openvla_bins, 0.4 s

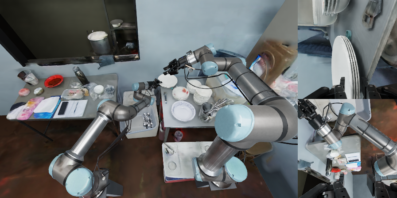R 114 -196 886, -81 30 51, -10 78 -62, 45. L 123 -163 1337, 83 -16 54, -28 72 64, 33. Camera 971, -1 -62 -78

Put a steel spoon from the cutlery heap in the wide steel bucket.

128 128 128 128 128 128 131 112 135 121 129 128 128 97
